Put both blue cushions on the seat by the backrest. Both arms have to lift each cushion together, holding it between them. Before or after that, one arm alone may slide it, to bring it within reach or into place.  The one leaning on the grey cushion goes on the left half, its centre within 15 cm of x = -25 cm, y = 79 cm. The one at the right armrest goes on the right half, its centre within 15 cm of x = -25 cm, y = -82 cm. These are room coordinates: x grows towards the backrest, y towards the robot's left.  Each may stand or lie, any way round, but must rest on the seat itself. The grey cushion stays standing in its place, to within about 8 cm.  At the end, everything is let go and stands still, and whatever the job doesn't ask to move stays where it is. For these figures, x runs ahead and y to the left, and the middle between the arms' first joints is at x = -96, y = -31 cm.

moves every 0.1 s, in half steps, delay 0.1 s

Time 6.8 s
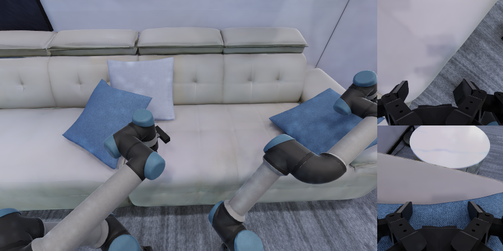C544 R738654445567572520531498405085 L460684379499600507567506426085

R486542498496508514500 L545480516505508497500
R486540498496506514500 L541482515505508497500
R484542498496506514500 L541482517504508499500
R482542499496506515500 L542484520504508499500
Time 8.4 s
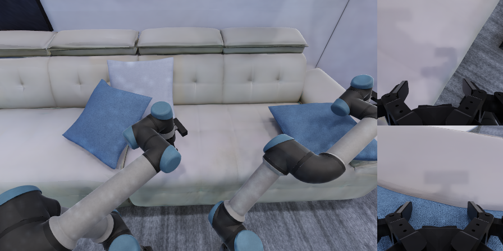C544 R730671442550586510520499402085 L479678389502599514556511418085

R470530494499506512500 L540490527505508497495
R469530494499506512500 L542490528505510497490
R467530493499506512500 L544492530506510500500
R470526494499506510500 L538492527504510499500
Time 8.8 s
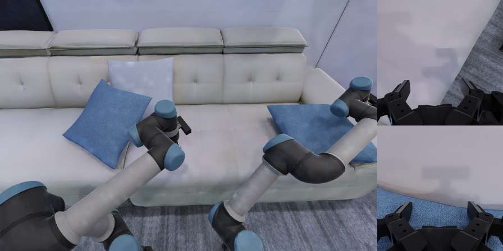C544 R728675441546588508517500402085 L483677392503599516553511416080

R467526491500508508500 L540492527504508499500
R465526491502508509500 L540492527504508499500
R463528490502508507500 L540494529505508497500
R461528492502508507500 L542494530507510498500
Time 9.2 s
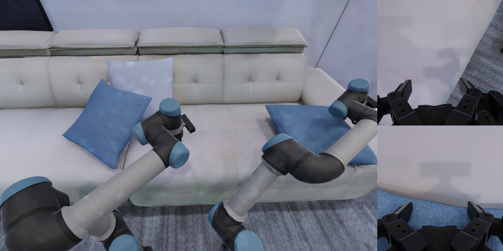C544 R725679440543590506514500401085 L488677395504598517550513415075

R459528491502510507500 L541494532507510498500
R463524492502508507500 L538494529506510500500
R460522494503508505500 L538494529504508499500
R458520493503508505500 L536494526504508499500
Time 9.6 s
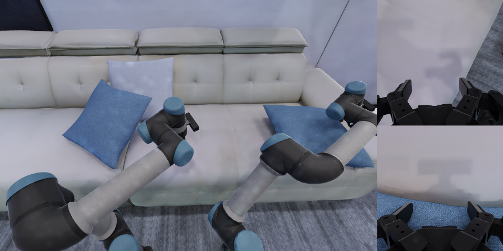C544 R721683438541591505511501401085 L492676398505598519547514413075

R456518493503508503500 L536494528504508499500
R452518493503510503500 L536494528504508499500
R452516493503510503500 L538496529504508499500
R450516493503510503500 L538496529505508497500
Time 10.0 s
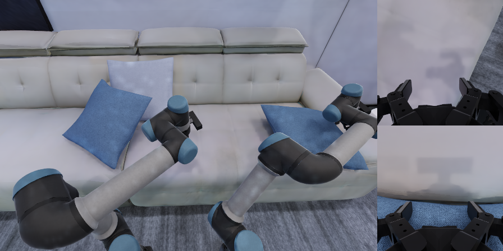C544 R716686437539592505507502400085 L496676401506598520544516412075

R458512495503508503500 L533496525504508499500
R456508494501506502500 L531496525504508499500
R453506496501506502500 L531496525504508499500
R449506497501506502500 L531496525504508499500
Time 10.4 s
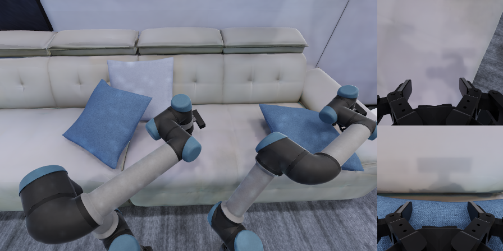C544 R711687436538592504503504400085 L500676404507597522542517411075

R447506498501506502500 L533496525504508499500
R444506500499506502500 L535496526505508497500
R444506500499506502500 L534496528505508497500
R444506500499506502500 L534496528505508497500
